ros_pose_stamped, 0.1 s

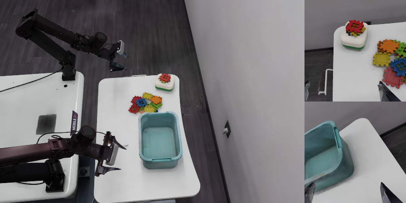R 269 -264 194, 83 -7 -55, -31 -88 -36, 76. L 305 290 179, 84 -5 -54, -12 -99 -9, 83. Camera 346 -768 1184, 6 62 -79, 100 -9 0
right_pose: {position: {x: 0.2690, y: -0.2636, z: 0.1936}, orientation: {x: -0.849, y: 0.232, z: -0.467, w: 0.087}}
right_gripper: {position: 0.0765}
left_pose: {position: {x: 0.3048, y: 0.2903, z: 0.1791}, orientation: {x: -0.875, y: 0.074, z: -0.479, w: 0.013}}
left_gripper: {position: 0.0829}

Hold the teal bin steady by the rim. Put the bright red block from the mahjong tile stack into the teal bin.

right_pose: {position: {x: 0.2897, y: -0.2465, z: 0.1864}, orientation: {x: -0.852, y: 0.392, z: -0.329, w: 0.109}}
right_gripper: {position: 0.0692}
left_pose: {position: {x: 0.3779, y: 0.2846, z: 0.1826}, orientation: {x: -0.913, y: 0.137, z: -0.383, w: 0.000}}
left_gripper: {position: 0.0780}
